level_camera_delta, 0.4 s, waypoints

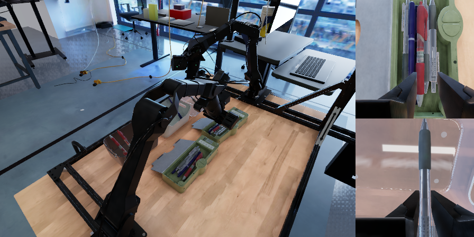R 62 539 848, -6 100 5, -60 0 -80, 10. L 171 531 626, 35 87 34, 70 0 -72, 18. Camera 629, 0 64 77, 100 0 0

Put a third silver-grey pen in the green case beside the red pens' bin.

R500449475493518503490 L475493468502498498499
